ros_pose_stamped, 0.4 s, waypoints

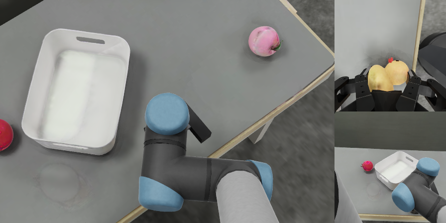R 211 -256 22, 0 1 -100, -85 53 1, 56. Camera 110 10 1038, 13 -35 -93, -94 -35 0
pose: {position: {x: 0.2109, y: -0.2558, z: 0.0225}, orientation: {x: -0.486, y: 0.874, z: 0.004, w: 0.001}}
gripper: {position: 0.0559}

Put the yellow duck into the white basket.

pose: {position: {x: 0.2155, y: -0.2602, z: 0.0301}, orientation: {x: -0.486, y: 0.874, z: 0.004, w: 0.001}}
gripper: {position: 0.0158}
